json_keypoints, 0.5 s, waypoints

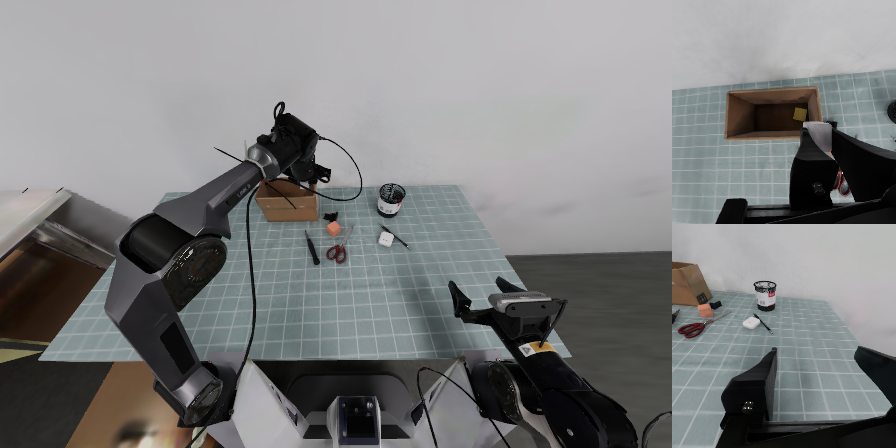R 175 -287 125, 93 1 -37, 5 -100 8, 100. L 468 126 193, 49 11 -87, -2 -99 -14, 26. Camera 19 30 564, 61 1 -79, 0 -100 -2
{"right": {"points": [63.6, -288.7, 170.1, 172.2, -227.5, 120.5, 177.6, -346.8, 130.1]}, "left": {"points": [409.1, 112.7, 296.4, 467.3, 103.4, 189.5, 468.1, 148.5, 195.6]}}

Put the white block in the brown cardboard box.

{"right": {"points": [63.6, -288.7, 170.2, 172.2, -227.5, 120.6, 177.7, -346.8, 130.2]}, "left": {"points": [427.1, 134.2, 296.9, 486.3, 139.8, 192.2, 486.9, 159.5, 195.5]}}
